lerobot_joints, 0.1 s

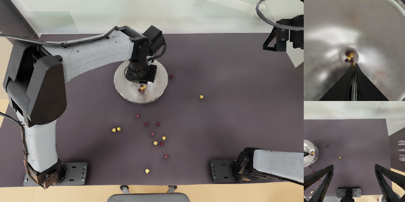R joints -14 78 99 -84 -6 -12, 279 -357 310, 47 0 -88, 0 -100 0, 98. L joints -42 121 97 -57 -1 -29, 330 16 65, 13 -9 -99, -23 -97 6, 5. Camera -33 -2 617, 45 -2 -89, -2 -100 1
{"right_j1.pos": -13.5, "right_j2.pos": 77.9, "right_j3.pos": 99.2, "right_j4.pos": -84.0, "right_j5.pos": -6.3, "right_j6.pos": -11.6, "right_grip.pos": 100, "left_j1.pos": -42.1, "left_j2.pos": 120.7, "left_j3.pos": 96.6, "left_j4.pos": -56.6, "left_j5.pos": -1.1, "left_j6.pos": -29.0, "left_grip.pos": 5}

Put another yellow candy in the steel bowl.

{"right_j1.pos": -13.5, "right_j2.pos": 77.9, "right_j3.pos": 99.2, "right_j4.pos": -84.0, "right_j5.pos": -6.3, "right_j6.pos": -11.6, "right_grip.pos": 100, "left_j1.pos": -42.1, "left_j2.pos": 122.7, "left_j3.pos": 95.2, "left_j4.pos": -55.2, "left_j5.pos": -0.1, "left_j6.pos": -28.8, "left_grip.pos": 5}
